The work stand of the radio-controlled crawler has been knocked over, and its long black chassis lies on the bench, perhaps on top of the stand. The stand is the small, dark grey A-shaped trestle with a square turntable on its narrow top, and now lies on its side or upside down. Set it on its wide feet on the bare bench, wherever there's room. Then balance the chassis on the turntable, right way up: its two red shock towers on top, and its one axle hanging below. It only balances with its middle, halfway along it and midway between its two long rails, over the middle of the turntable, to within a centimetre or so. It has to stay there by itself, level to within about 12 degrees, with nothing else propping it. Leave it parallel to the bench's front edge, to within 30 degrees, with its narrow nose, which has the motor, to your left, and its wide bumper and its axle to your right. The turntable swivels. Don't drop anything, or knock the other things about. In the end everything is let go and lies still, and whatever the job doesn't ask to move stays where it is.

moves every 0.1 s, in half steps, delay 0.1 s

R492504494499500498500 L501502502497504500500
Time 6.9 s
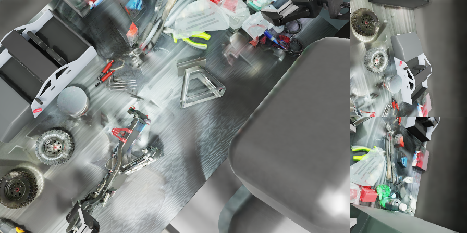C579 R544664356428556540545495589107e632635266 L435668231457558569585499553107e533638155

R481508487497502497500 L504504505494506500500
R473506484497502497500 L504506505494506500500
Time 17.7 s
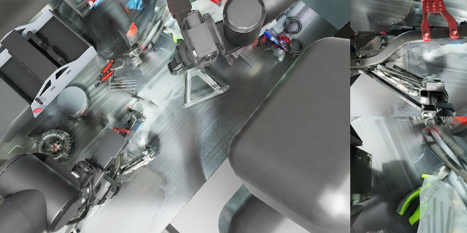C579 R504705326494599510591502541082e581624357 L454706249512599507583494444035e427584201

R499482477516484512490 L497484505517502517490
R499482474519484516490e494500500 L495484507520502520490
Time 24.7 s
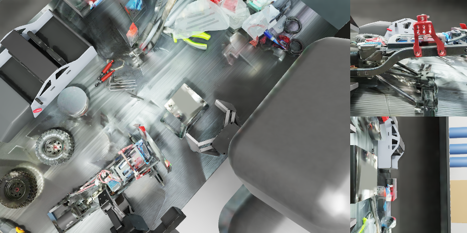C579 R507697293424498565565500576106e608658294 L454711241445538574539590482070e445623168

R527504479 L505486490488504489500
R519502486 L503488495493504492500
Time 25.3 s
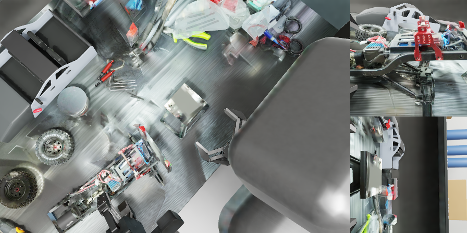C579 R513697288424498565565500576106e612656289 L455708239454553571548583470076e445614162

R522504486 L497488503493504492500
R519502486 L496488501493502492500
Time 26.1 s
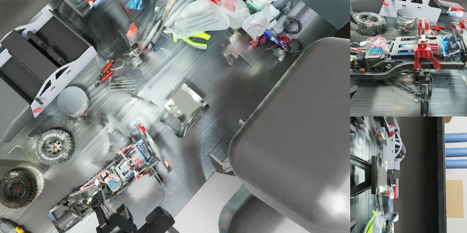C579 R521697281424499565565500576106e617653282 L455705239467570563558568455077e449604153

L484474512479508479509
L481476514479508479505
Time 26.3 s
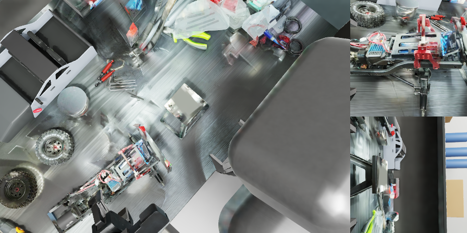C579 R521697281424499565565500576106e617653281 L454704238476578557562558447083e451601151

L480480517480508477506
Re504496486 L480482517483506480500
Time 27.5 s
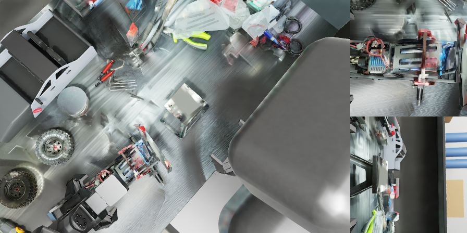C579 R521697281424499565565500576106e618652279 L449701243509595531567517428096e446600156

L490498506495502494500
L491496508495502494500
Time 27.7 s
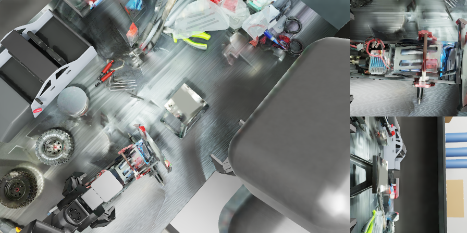C579 R521697281424499565565500576106e618652279 L448701243512595528567513427096e444600158

L492498507491504492500
L489498509491504492500
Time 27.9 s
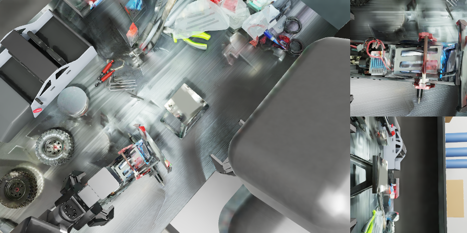C579 R521697281424499565565500576106e618652279 L448701244515596525566509426096e443601159

L488498508492504491500
L488496508492504491500
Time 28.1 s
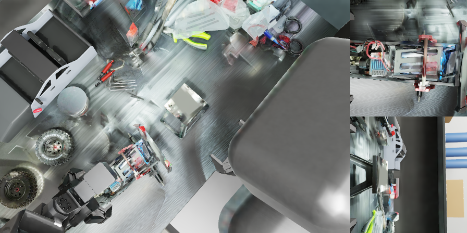C579 R521697281424499565565500576106e618652279 L448701244519596521565504424096e441601161

L490496506493502495500
L494498505
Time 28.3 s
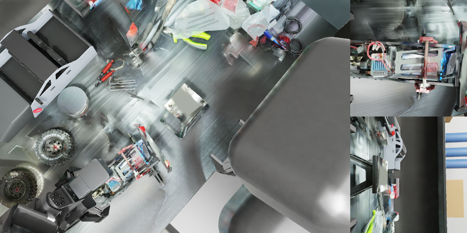C579 R521697281424499565565500576106e618652279 L447700245522596518565500424096e440601163

hold
hold
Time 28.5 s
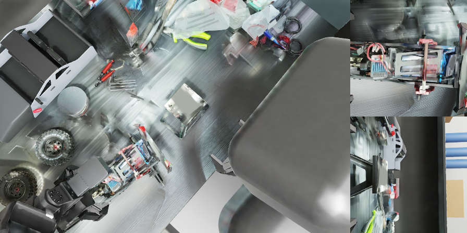C579 R521697281424499565565500576106e618652279 L446700245522596517564499423096e440602164

hold
L502512499503502497500
L503522497505504496500
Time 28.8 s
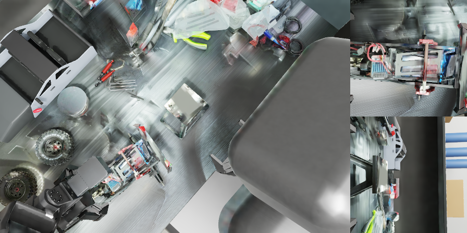C579 R521697281424499565565500576106e618652279 L446700245522596518564499423096e440602164

L505532490503504495500
L506532492503504495500
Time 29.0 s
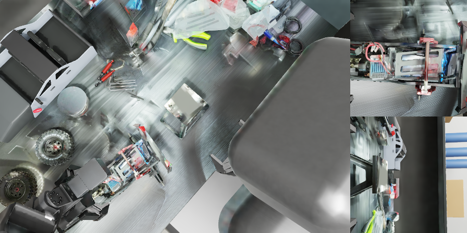C579 R521697281424499565565500576106e618652279 L447703245524595519563500422096e440602164

L505532490503504495500
L505524493
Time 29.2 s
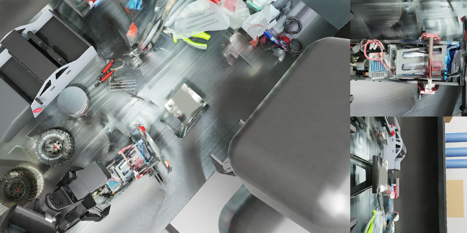C579 R521697281424499565565500576106e618652279 L447706245527594520562500421096e440603165

L505524496
L508526503
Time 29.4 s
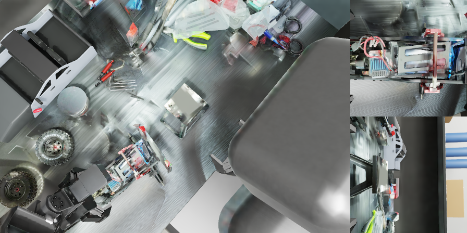C579 R521697281424499565565500576106e618652279 L447708244527594521561500421096e439604165

L511530504
L511530504
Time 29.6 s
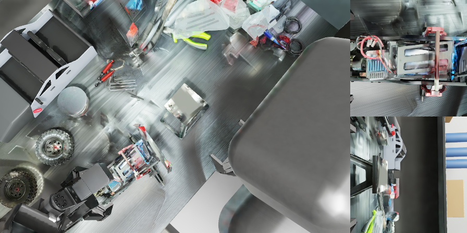C579 R521697281424499565565500576106e618652279 L448710245527594521561500421096e438605167

L511530504
L511530504
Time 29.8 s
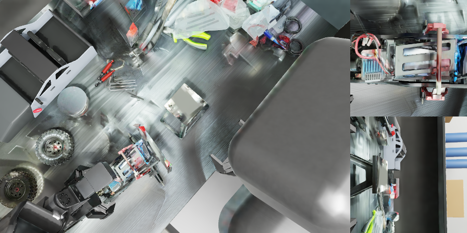C579 R521697281424499565565500576106e618652279 L449713246527594521561500421096e438606169

L508520501
L507518499
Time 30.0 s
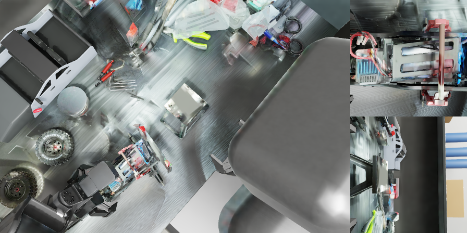C579 R521697281424499565565500576106e618652279 L450716246527594521561500421096e437607170

L507522502
L508520501
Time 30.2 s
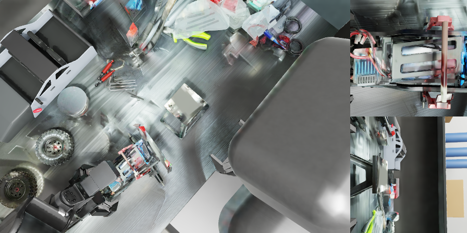C579 R521697281424499565565500576106e618652279 L450717247527594521561500421096e437608171

L507512499
L504506499502500499460
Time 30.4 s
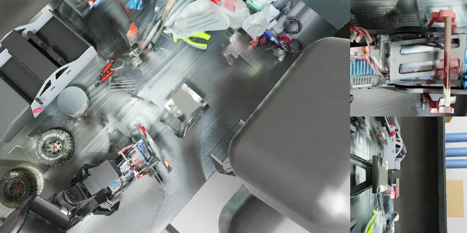C579 R521697281424499565565500576106e618652279 L451719247527594521561500421096e436609172

L502504499502500499460
L502502496499500498460
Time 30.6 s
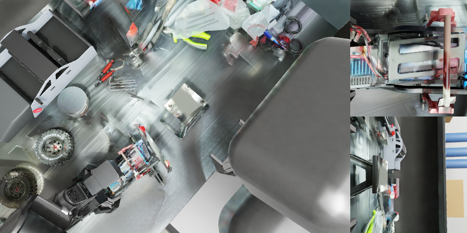C579 R521697281424499565565500576106e618652279 L451719247528594521561500421082e436609173

L500502497499500498460
L500502497500500500460
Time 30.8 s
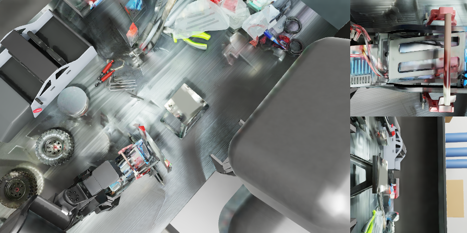C579 R521697281424499565565500576106e618652279 L451719247528594521561500421076e436609173

L500502497500500500460
L505454503
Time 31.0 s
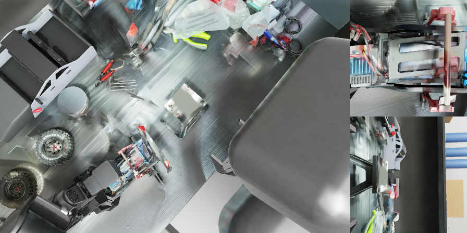C579 R521697281424499565565500576106e618652279 L451719247528594521561499421076e436609172

L510408512498498501490
L528384545504498502490
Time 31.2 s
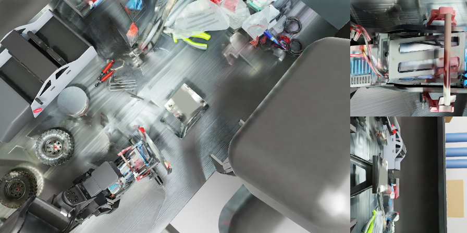C579 R521697281424499565565500576106e618652279 L452715245528594518562497422076e437607171

L539388567507498502490
L557404572506498500490
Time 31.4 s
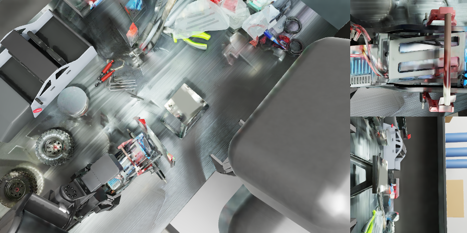C579 R521697281424499565565500576106e618652279 L454705249527594519564497423076e437604169

L565418578506496500490
L552444563506500500490
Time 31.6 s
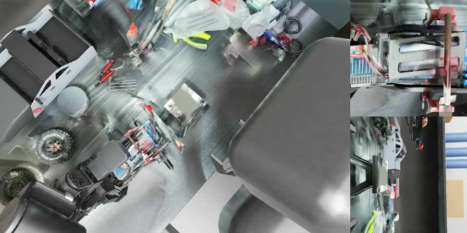C579 R521697281424499565565500576106e618652279 L460697255527594520566497425076e435604172

L531466542
L516480528503500503490
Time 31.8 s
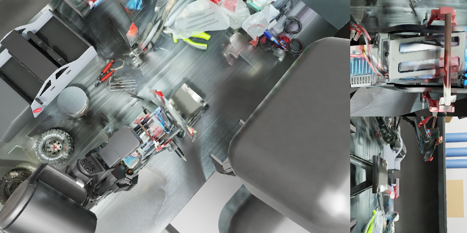C579 R521697281424499565565500576106e618652279 L465692260527594521566497425076e433604177

L521478530
L523478530504500502490
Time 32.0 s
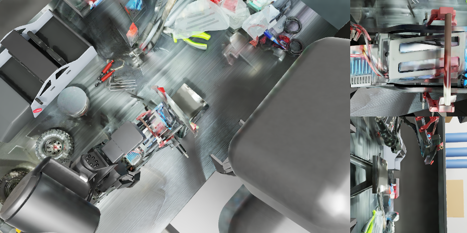C579 R521697281424499565565500576106e618652279 L466691262526594520566498425076e432604180

L522480529
L522480529
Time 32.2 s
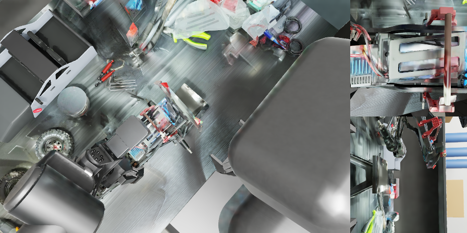C579 R521697281424499565565500576106e618652279 L468690264526594521567498426076e431605183

L521480527503500500490
L521482527
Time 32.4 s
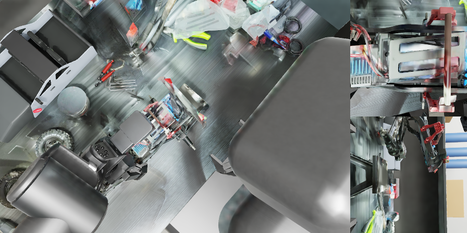C579 R521697281424499565565500576106e618652279 L470689266526594521567498426076e430605185

L522486529
L523486530504500502490
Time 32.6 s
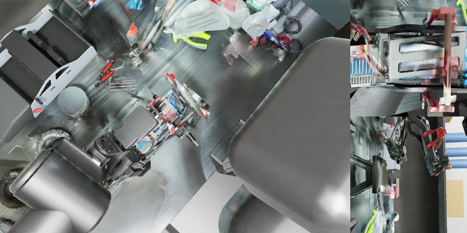C579 R521697281424499565565500576106e618652279 L472688268525594521568498427076e430606189

L522488529
L521486530503498500490
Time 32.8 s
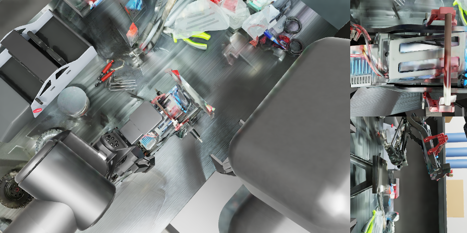C579 R521697281424499565565500576106e618652279 L474687270525595521568498427076e429607192

L522488529e494504542
L520486533e495502544
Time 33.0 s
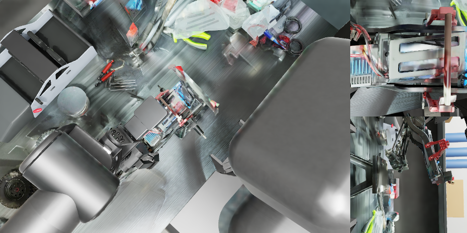C579 R521697281424499565565500576106e618652279 L477687272525595521569498428076e429608196

L518488530503500503490
L518488530
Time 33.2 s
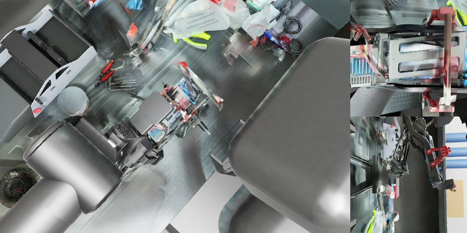C579 R521697281424499565565500576106e618652279 L479686274524595521569498428076e428609200

L521490530503498500490
L521492530
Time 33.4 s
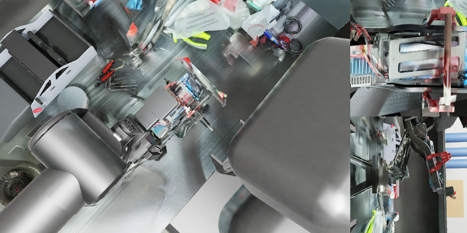C579 R521697281424499565565500576106e618652279 L481686276524595521570498428076e429610204

L522492531501498502490
L523492530e502496548
